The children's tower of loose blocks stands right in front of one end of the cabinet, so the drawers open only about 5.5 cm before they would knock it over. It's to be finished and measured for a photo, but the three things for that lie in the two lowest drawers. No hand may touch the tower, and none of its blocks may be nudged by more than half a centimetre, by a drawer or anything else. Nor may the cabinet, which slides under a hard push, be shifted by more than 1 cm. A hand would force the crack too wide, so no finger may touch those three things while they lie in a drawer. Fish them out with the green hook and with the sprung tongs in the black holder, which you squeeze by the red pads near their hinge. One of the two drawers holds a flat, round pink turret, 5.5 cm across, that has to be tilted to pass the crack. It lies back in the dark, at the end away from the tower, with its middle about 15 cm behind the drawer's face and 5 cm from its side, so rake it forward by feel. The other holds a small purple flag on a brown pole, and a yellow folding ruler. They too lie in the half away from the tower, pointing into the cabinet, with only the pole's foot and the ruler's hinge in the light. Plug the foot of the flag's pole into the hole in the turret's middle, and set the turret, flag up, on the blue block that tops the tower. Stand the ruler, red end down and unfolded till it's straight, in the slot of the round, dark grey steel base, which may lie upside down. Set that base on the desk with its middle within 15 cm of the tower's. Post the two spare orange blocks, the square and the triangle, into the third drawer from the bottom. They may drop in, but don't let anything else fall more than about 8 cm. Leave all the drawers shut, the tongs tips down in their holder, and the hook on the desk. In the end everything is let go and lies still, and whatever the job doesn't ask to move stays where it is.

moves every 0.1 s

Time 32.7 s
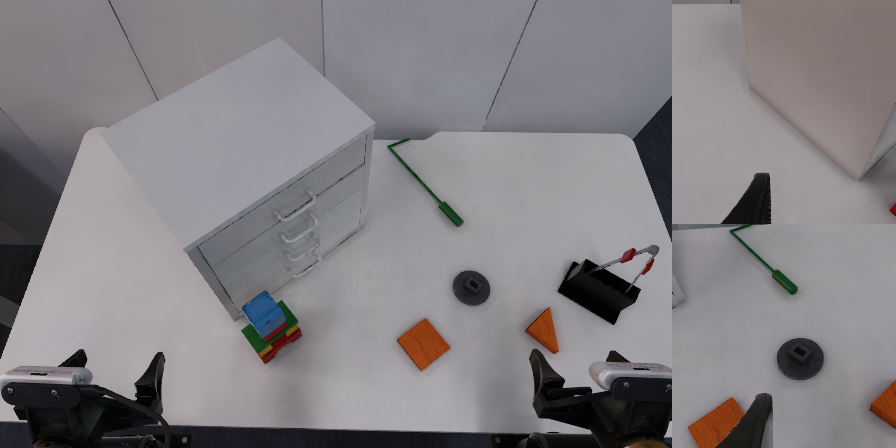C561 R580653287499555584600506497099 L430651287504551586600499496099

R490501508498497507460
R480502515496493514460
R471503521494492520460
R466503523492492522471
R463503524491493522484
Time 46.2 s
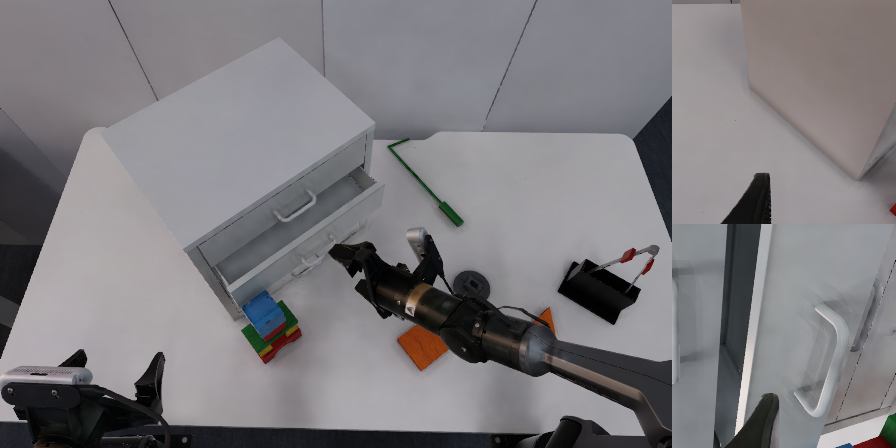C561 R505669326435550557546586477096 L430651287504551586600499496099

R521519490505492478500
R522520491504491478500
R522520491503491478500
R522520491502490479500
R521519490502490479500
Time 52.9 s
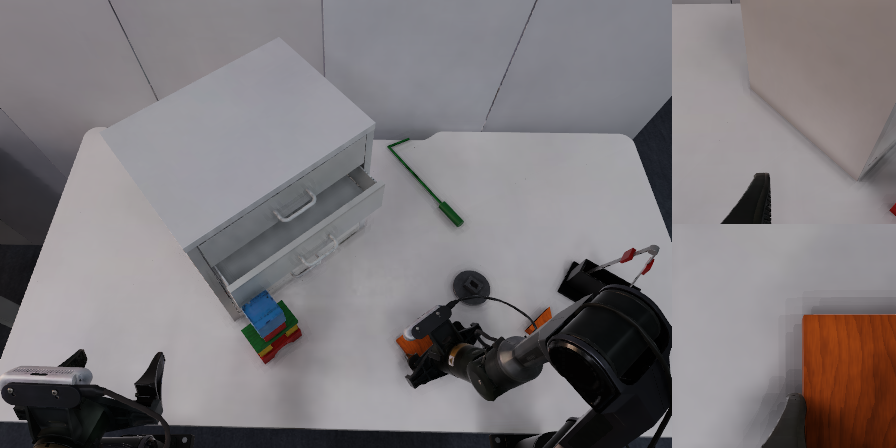C561 R543721307474589538581499558073 L430651287504551586600499496099

R505503495498502499491
R505503495498502499491
R498499506499501498490
R492495516499501497490
R485494526499502496490
R481493529498502497490
R484495522498502498490
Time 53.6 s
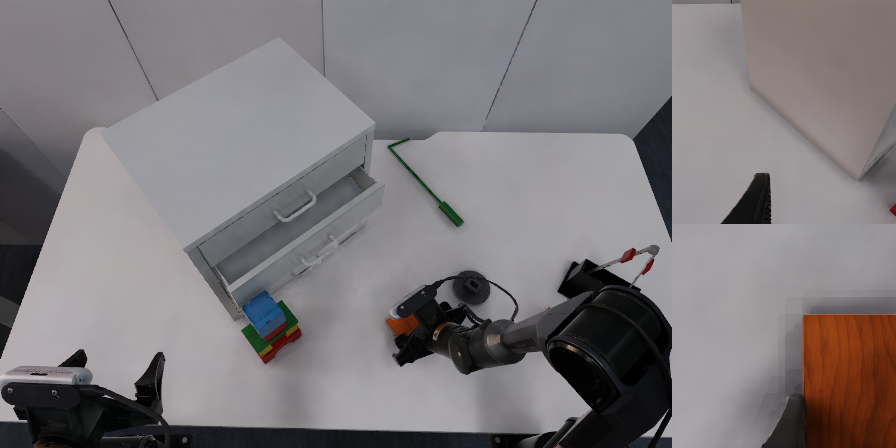C561 R538719317477589540582495557073 L430651287504551586600499496099

R483499521497501499490
R482503522495501500490
R483503520495501500490
R482503522496501501490
R482503525497501502490
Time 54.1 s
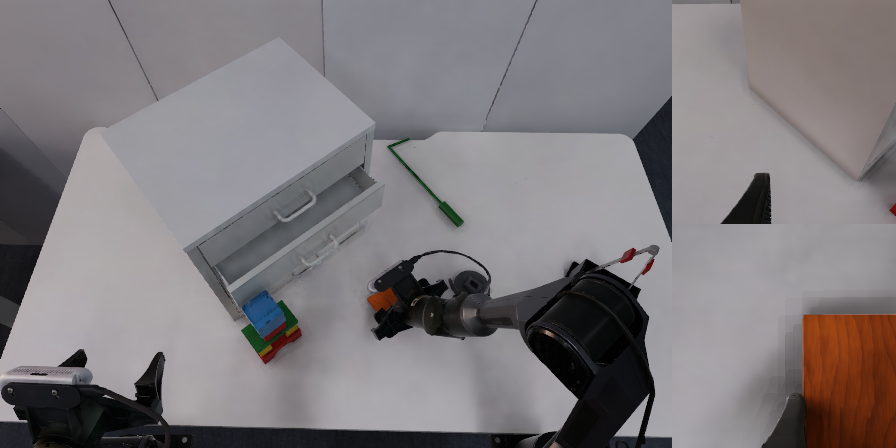C561 R529719329477589539582496557073 L430651287504551586600499496099

R486503521497502502490
R486505519497501502490
R487508518497501502490
R491507511497501502490
R496504503497501501490
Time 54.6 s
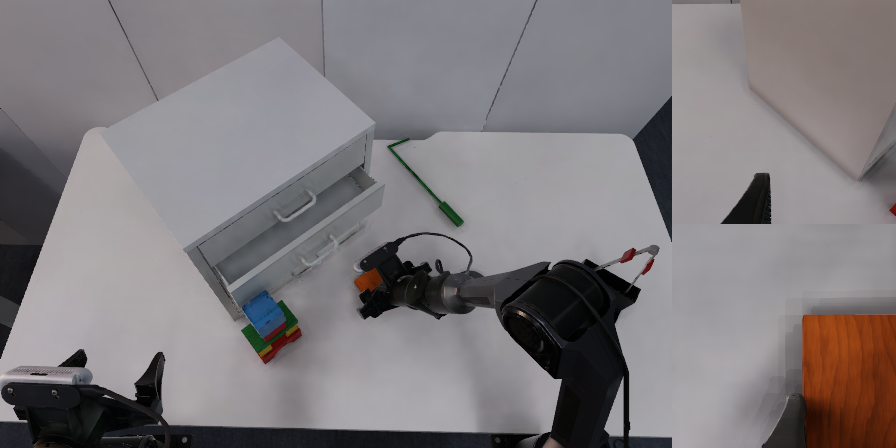C561 R523720338476589539582497558073 L430651287504551586600499496099

R499502497497501501515
R500502496497501501515
R499502496497501501509
R499502496497501501500
R499502495497501501500
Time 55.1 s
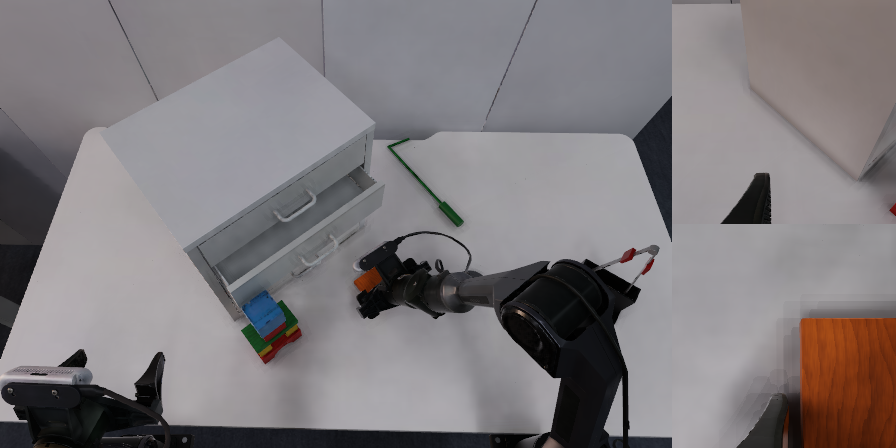C561 R523720338476589539582496558087 L430651287504551586600499496099

R499502495497501502500
R501502495500502502500
R499501494503501504500
R500500492508502505500
R501499491511501510500
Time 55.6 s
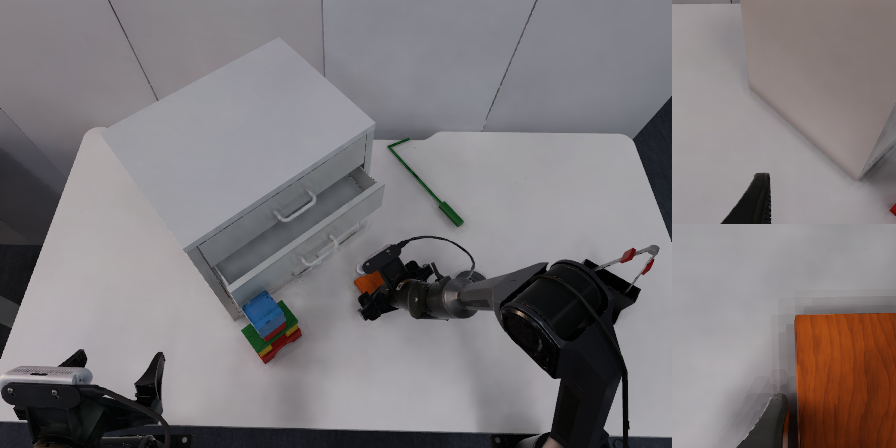C561 R524721337475586545583495556087 L430651287504551586600499496099

R501498491514499514500
R500498491515498516500
R500500491515498516500
R503501493515500514500
R505500494516501513500
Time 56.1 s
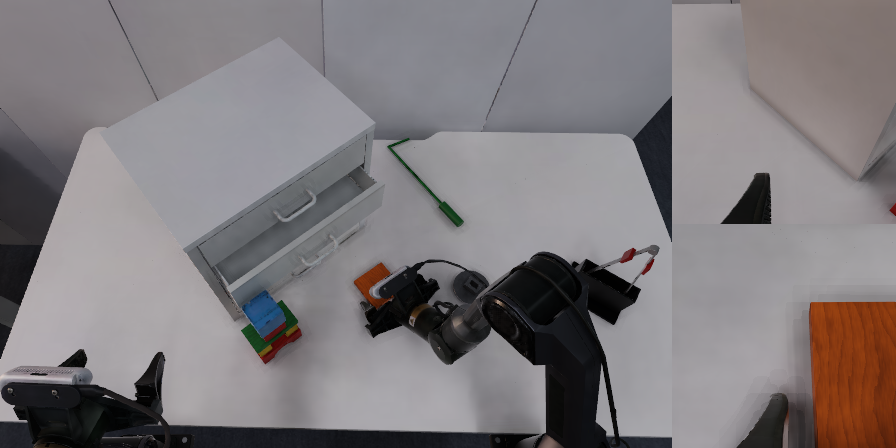C561 R524721334458567561582499557087 L430651287504551586600499496099

R504499496511501509500
R503498497505501505500
R503499498501501502476
R504502497499501501476
R505503497498501500489
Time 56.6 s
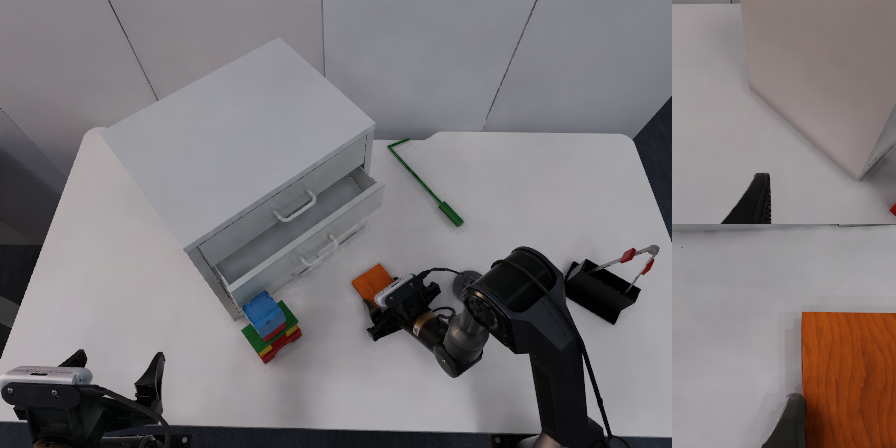C561 R523720335454559567582498558073 L430651287504551586600499496099

R505503497498501500491
R505503496498501500491
R505503496498501500491
R505480496
R505458497
R505464497
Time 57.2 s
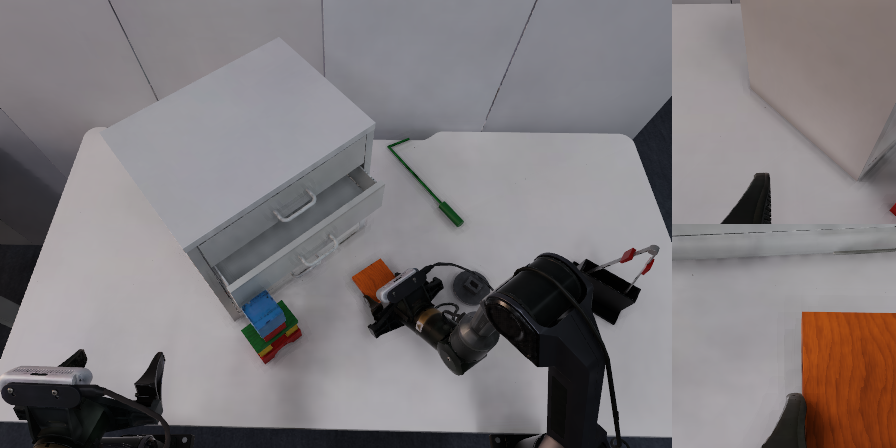C561 R523712335453558567582499558073 L430651287504551586600499496099

R505484495497501499490
R505498495497501498490
R505501496498501499490
R505501497
R505500497
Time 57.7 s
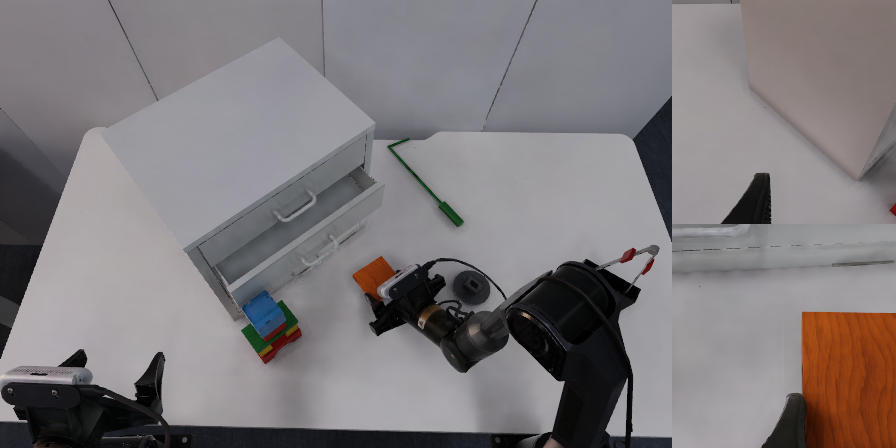C561 R524710334454559566582500558073 L430651287504551586600499496099

R504500497
R504500498
R504499498
R504499498
R504500498
R504500498
R504499498
R504499498
R504500498
R504500498
R504499498
R504499498
R504499498
R504499498
R504500498
R504500498
R503499499
R502499500
R503499500
R502477500497501499490
R501456501495500499490
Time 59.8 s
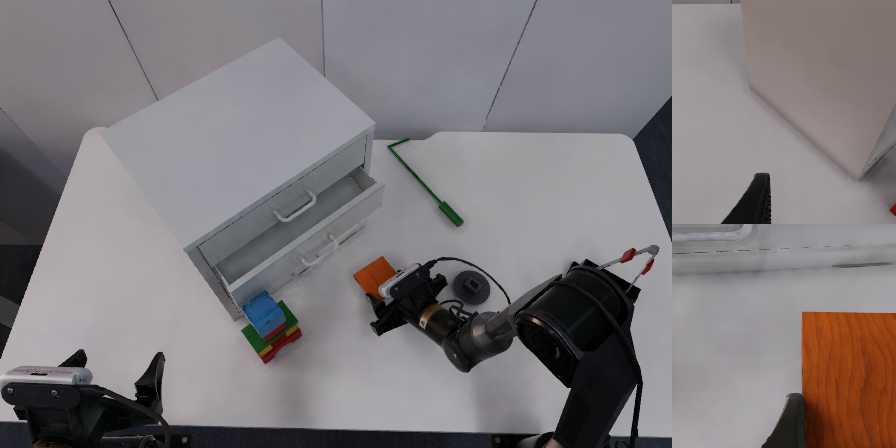C561 R524706334454560565581500558073 L430651287504551586600499496099

R501443502492499497490
R501441502491499495490
R501441502489498493490
R499445499487497493490
R501462498490499494490
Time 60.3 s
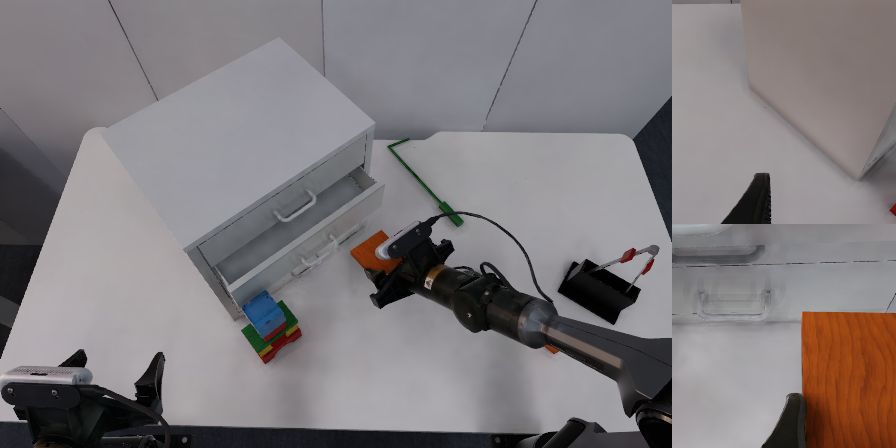C561 R522681336455570556579502561073 L430651287504551586600499496099

R503460498490501492490
R504453501489501490490
R501441501489499489490
R499437499488498490490
R496440500489499492490
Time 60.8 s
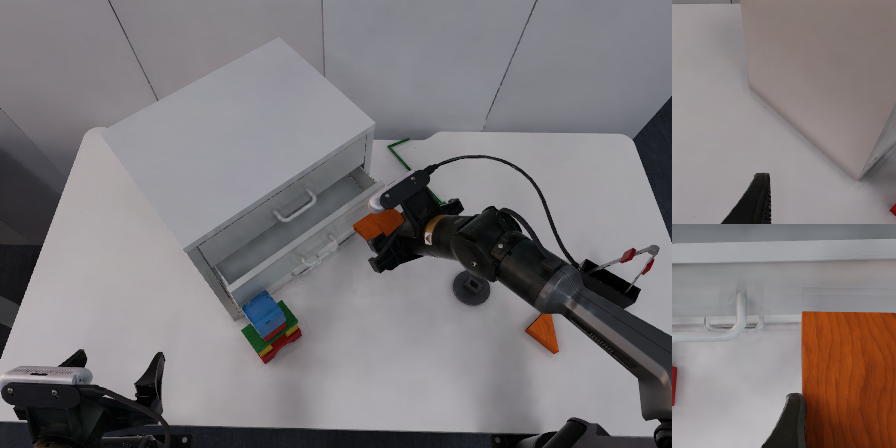C561 R522657339465581547579499561073 L430651287504551586600499496099

R494445502490499493490
R491472504491499494490
R491493504492499495490
R492506504493499496490
R492508503494499497490
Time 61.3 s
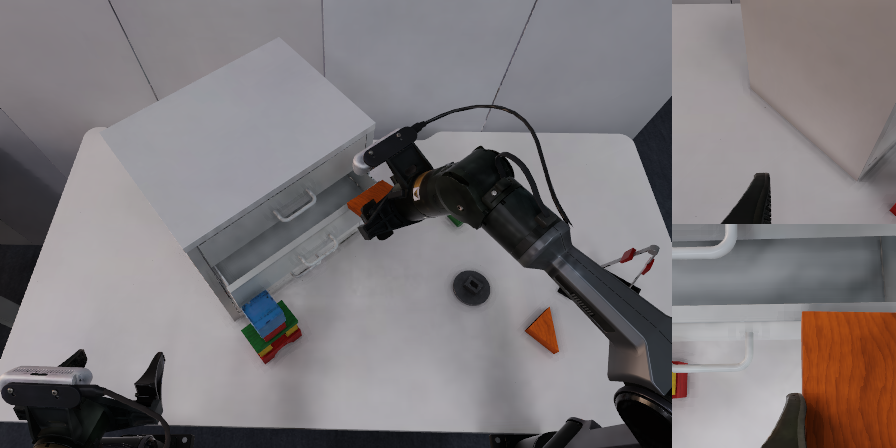C561 R519648343471587540579498561073 L430651287504551586600499496099

R493505503495500498490
R493503502496500498490
R493503502496500498490
R494503502496500498490
R496503500496500498490
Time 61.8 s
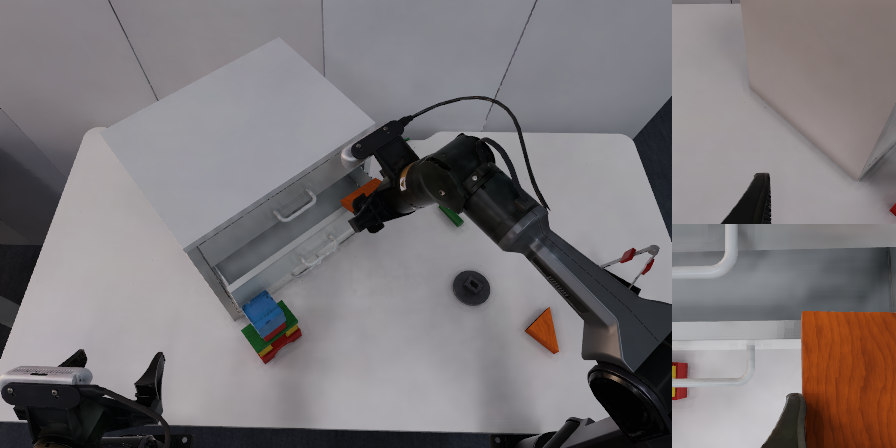C561 R517649346473589537579498561073 L430651287504551586600499496099

R498502498497500499490
R499501497
R499500497
R499500497
R499501497
R499501497
R499501497
R499501497
R499501497
R499501497
R499501497
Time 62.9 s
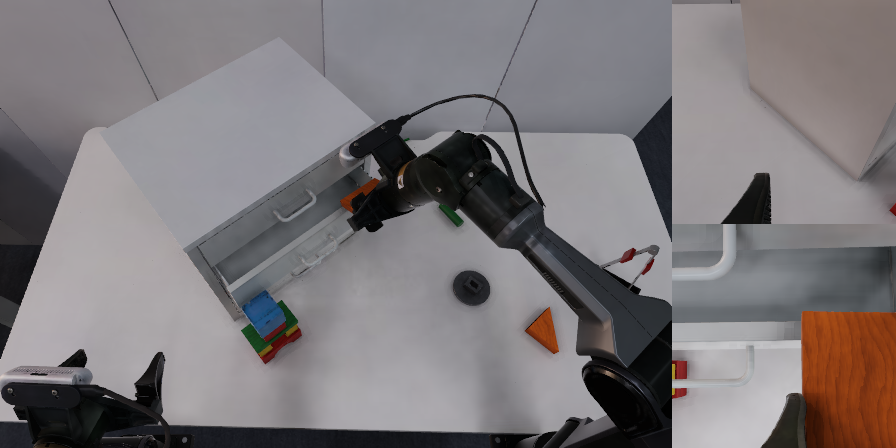C561 R517649346474589536579498561073 L430651287504551586600499496099

R499500497
R499500497
R499500497
R499500498
R499500498
R499500498
R499500497
R499501497
R499501498
R499500498
hold
R499501498
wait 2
R493505506
R488509513
R484512519
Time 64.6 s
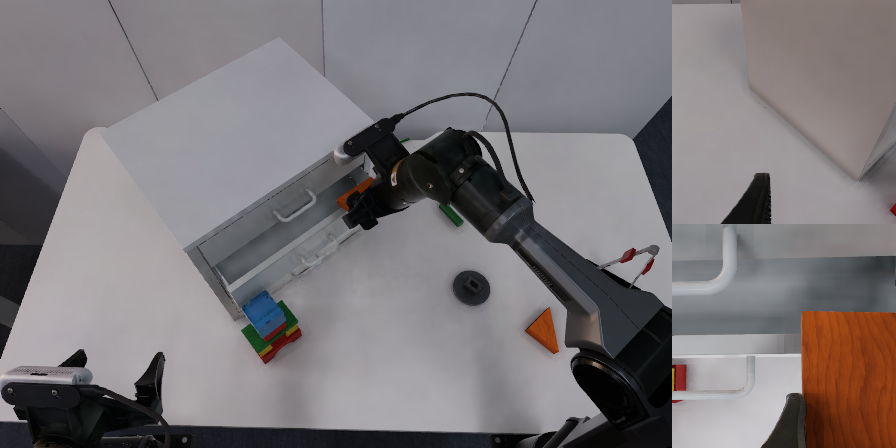C561 R514651348474590535579498562073 L430651287504551586600499496099

R482513521
R483511520
R485509518
R487506516
R491502511
